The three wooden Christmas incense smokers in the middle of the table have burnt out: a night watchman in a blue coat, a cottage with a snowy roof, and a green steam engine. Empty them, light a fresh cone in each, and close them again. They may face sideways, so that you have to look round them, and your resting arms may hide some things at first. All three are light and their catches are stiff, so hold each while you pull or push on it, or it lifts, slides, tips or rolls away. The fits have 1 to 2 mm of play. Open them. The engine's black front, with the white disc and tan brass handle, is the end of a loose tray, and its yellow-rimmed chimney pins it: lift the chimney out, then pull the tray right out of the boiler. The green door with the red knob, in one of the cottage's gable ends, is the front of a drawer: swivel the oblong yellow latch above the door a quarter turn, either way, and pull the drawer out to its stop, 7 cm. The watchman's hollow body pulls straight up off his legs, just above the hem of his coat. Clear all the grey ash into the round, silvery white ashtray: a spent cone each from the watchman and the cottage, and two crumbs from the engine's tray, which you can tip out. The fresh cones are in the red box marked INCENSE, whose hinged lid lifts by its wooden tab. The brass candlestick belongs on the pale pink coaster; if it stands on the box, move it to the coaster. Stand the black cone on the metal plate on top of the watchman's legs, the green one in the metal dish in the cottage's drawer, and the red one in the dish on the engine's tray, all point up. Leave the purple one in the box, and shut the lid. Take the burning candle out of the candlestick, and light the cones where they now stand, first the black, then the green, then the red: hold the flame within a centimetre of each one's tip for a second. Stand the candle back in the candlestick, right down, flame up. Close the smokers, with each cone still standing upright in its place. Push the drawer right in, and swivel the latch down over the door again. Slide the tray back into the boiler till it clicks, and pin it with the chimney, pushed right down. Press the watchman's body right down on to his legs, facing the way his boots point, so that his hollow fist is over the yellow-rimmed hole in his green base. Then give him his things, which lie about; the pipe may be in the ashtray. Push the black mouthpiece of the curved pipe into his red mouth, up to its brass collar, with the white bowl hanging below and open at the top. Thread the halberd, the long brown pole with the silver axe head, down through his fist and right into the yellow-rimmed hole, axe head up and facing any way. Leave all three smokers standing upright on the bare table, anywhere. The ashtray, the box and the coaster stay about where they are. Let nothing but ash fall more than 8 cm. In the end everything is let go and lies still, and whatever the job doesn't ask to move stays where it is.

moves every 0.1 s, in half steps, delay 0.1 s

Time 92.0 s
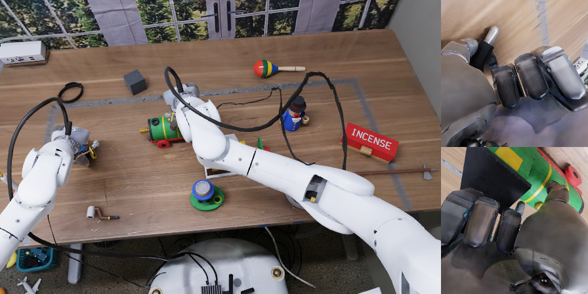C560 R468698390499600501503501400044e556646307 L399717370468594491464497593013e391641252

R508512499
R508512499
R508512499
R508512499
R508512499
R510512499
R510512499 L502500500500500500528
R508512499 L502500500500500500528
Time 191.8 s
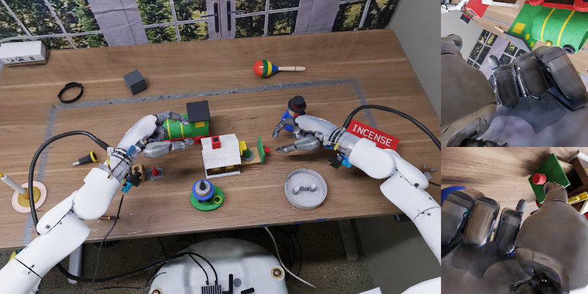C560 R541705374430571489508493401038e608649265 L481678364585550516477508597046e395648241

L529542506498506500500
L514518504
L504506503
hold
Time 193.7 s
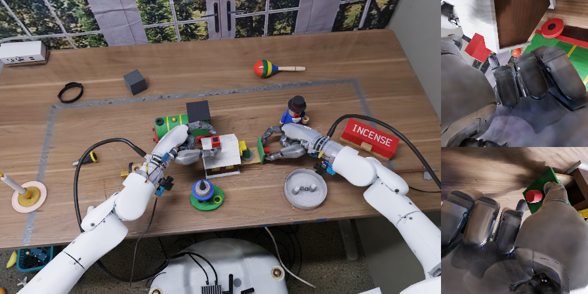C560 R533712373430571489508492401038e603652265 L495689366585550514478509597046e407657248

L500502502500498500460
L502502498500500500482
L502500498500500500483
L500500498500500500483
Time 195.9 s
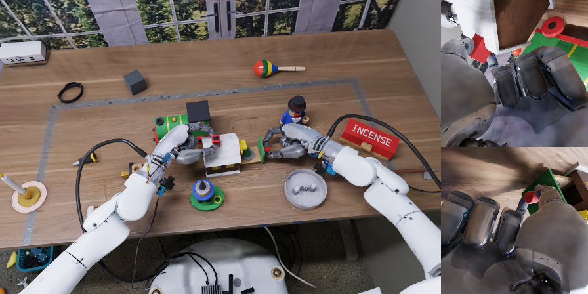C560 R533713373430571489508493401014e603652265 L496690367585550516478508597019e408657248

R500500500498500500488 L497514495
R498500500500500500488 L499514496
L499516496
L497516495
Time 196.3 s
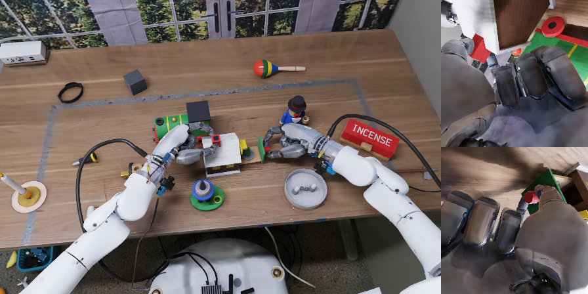C560 R533713373430571489508493401014e603652265 L496690367585550516478507597019e408657248

L497516495
L499516496
L499518496
L497518495
L497518495
L499516496
L499516496
L497518495
R488500498 L497518495
R478500497 L499518496
R469498493 L499518496
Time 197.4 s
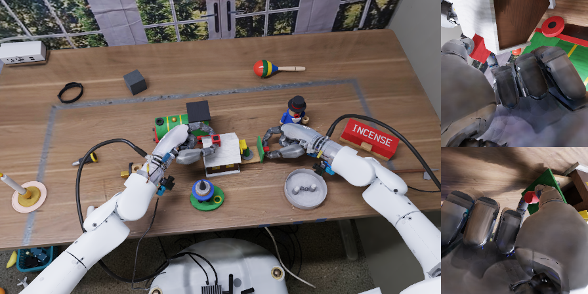C560 R532713373430571490508493401014e603653265 L496690367585550516478507597019e408657248

R467498493 L499518494
R465498493 L499518494
R463498492 L499518494
R463498492 L499518494
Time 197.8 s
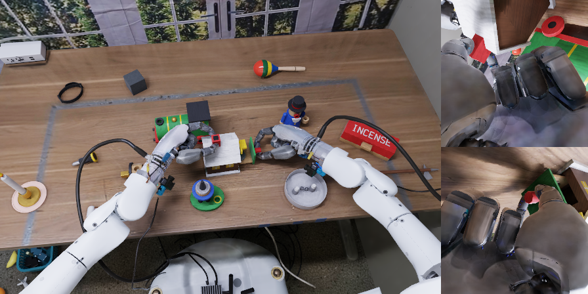C560 R526713372431571490507493401014e601654264 L496690367585550516478507597019e408657248

R463498492 L499518494
R467498493 L499518494
R469498493 L499516494
R473498494 L499516494
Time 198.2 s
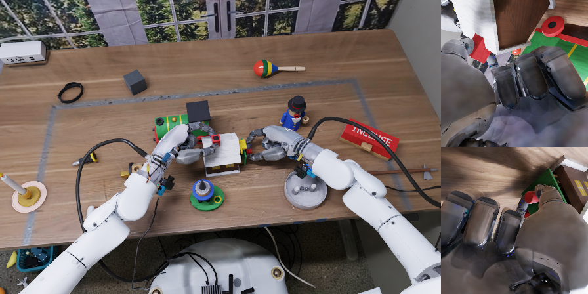C560 R519713371430571490507493401014e599656264 L496690367585550516478507597019e408657248

R477498495 L499516494
R479498495 L499516494
R479498495 L499516494
R484498496 L499516494
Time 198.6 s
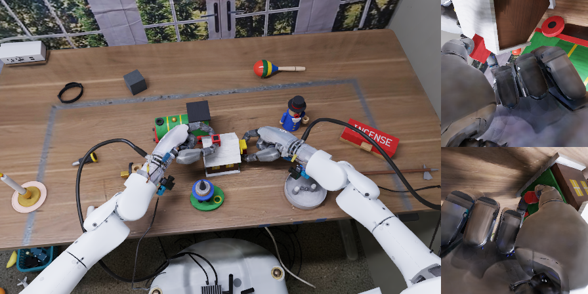C560 R516713370430571490507493401014e598657263 L496690367585550516477507597019e408657248

R488498496 L499516494
R490498497 L499516494
R490498497 L499516494
R491498495 L499516492
R491498495 L501516492
R491498495 L501516494
R490498497 L501516494
R490498497500498502524 L501516492
R491498495500498502524 L501516492
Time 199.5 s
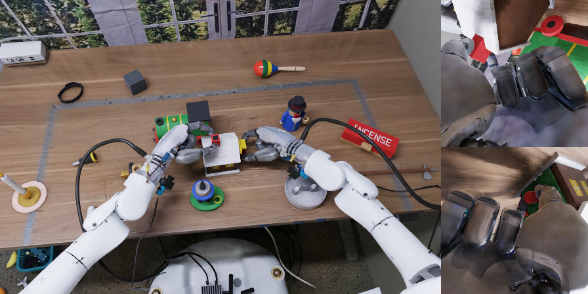C560 R515713370431571490507493400015e598657263 L495690368585550516477507597019e408657248

R491498495500498502517 L501516492
R493498495 L501516492
R493498495 L501516492
R493498495 L501516492
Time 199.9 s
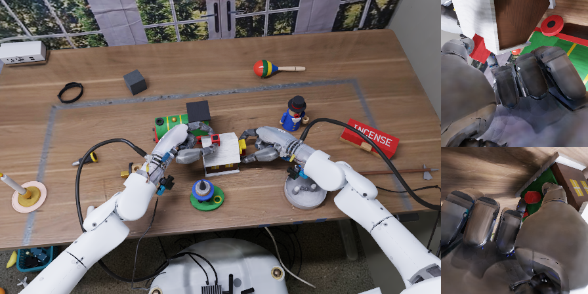C560 R515713371430571490507493400033e598657263 L495689368585550516477507597019e408657248

R493498495 L501516492
R493498495 L501516492
R493498495 L501516492
R507482497 L501516492
R522468499 L501516492
R549450509 L501516492
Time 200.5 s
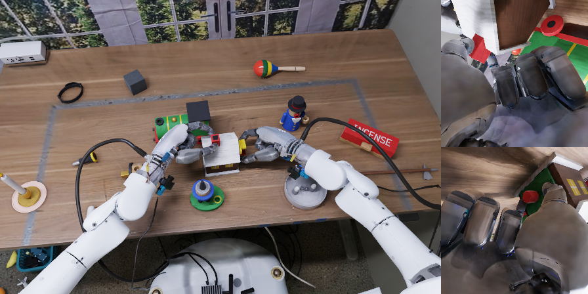C560 R515711370430570489508492401033e599656263 L495689368585550516477507597019e408657248

R572442517 L501518492
R596432520503504496500 L501516492
R608426520 L501516492
R579438524503504490500 L501516494
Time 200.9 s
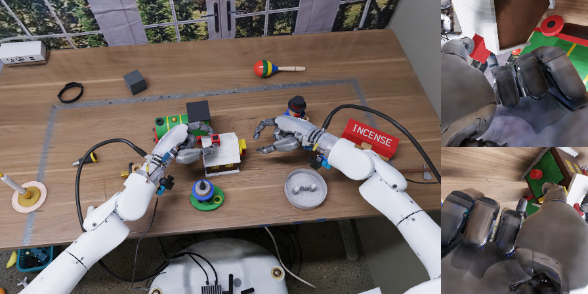C560 R529699371430570488508492401033e606651262 L495690368585550516477507597019e408657248

R546452529504504484500 L501516494
R476472511504502488500 L501516492
R431488502503502494500 L501516492
R423494491 L501516494
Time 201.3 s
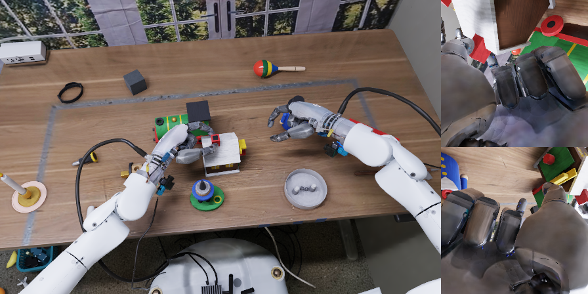C560 R533692375435576492505493400033e611647262 L495690368585550516477507597019e408657248

R448494494 L501516494
R479494503 L501516492
R495496503 L501516492
R505498507 L501516494
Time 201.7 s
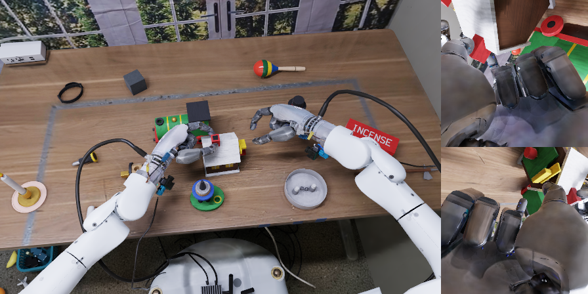C560 R523691373435575491506493400033e608649262 L495690368585550516477507597019e408657248

R505498507 L501516494
R505498507 L501516492
R505498505 L501516492
R505498505 L501514494
R503498505 L501514494
R503498505 L501514492
R503498505 L501514492
R503498505 L501514494
R504498503 L499514494
R504498503 L499514492
R504498503 L501514492
R504498503 L501514494
R504498503 L499514494
R504500503 L499514494
L501514494
L501514494
L499512494
R492508501502500498500 L499512494
R482514501 L501512494
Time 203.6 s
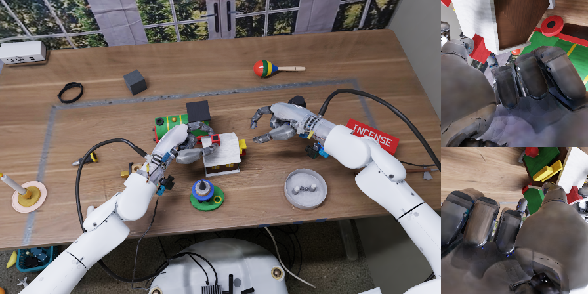C560 R524691374435576492505494400033e607650263 L495690368585550516477507597019e408657248

R470520498 L501512494
R466520497502502500500 L499512494
R470516498 L499512494
R475512494 L501512494
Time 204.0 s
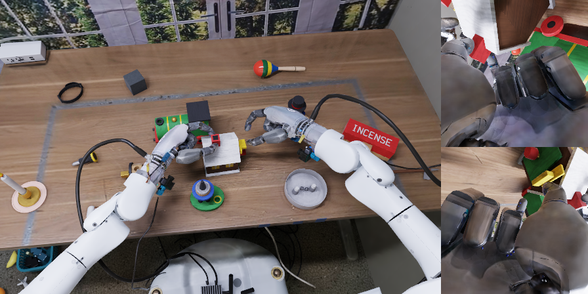C560 R519695374436577494504495400033e605652263 L495690368585550516477507597019e408657248

R486504498 L501514494
R494502499 L499514494
L499512494
L499512494
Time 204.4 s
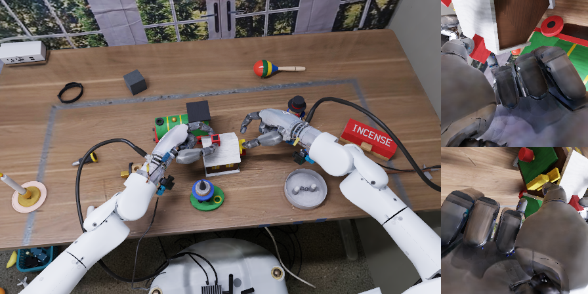C560 R516696373436576494504495400033e604653263 L495690368585550516477507597019e408657248

L499512494
L501512494
L501512494
L499512494
R500504500 L499512494
R500510498498498500500 L499512494
R500514498 L501512494
R501512496 L501512494
R501514494 L499514494
